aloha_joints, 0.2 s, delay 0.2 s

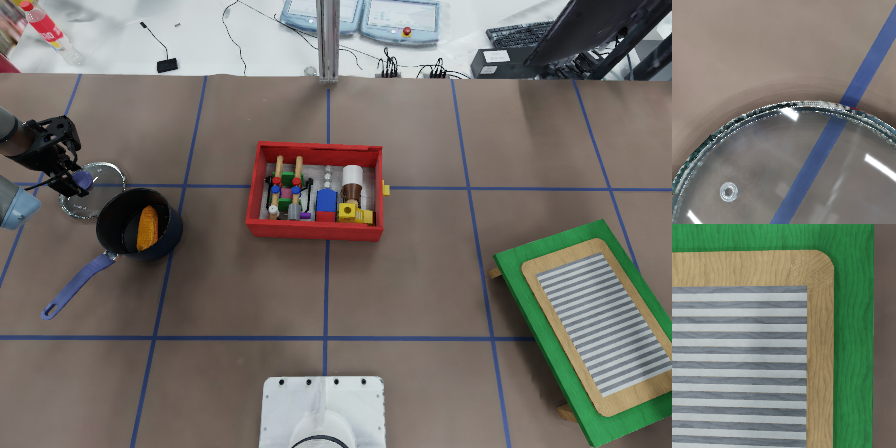R joints 77 -125 130 -82 138 1, 265 -674 252, -3 8 -100, 30 -95 -8, 43. L joints -66 -104 -73 -118 -131 27, 588 634 53, 0 0 -100, -87 -49 0, 82. Camera 188 -20 788, 36 -1 -93, 0 -100 1
[-1.146, -1.811, -1.274, -2.052, -2.286, 0.464, 0.93, 1.337, -2.173, 2.265, -1.431, 2.402, 0.020, 0.49]

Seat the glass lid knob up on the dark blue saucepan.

[-1.136, -1.814, -1.260, -2.070, -2.284, 0.453, 0.94, 1.337, -2.173, 2.265, -1.431, 2.402, 0.020, 0.50]
